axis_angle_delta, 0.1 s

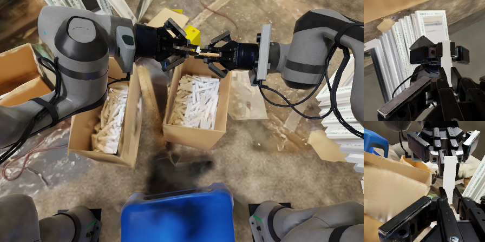R 501 -82 401, 9 100 0, 90 -8 42, 15. L 486 -64 437, 9 -92 -38, 91 -8 42, 14. Camera 127 -17 907, 31 -2 -95, -3 -100 1

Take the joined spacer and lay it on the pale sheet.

right position: -0.1 -0.1 0.0; rotation: -0.65 0.23 0.73 0.2; gripper: 0.0
left position: 0.0 0.1 -0.2; rotation: 0.61 -0.45 0.66 0.1; gripper: 4.4
